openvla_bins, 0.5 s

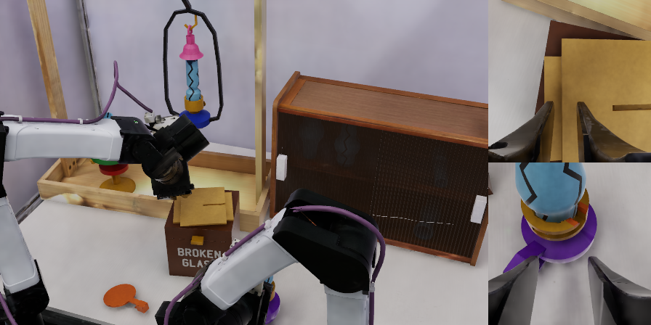R 16 266 1049, 38 -19 91, 91 25 -33, 40. L -136 61 1174, 5 13 99, 99 -16 -3, 17. Camera 884, 0 -83 -55

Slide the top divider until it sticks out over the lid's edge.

115 104 108 117 96 190 76 128 128 128 128 128 128 48
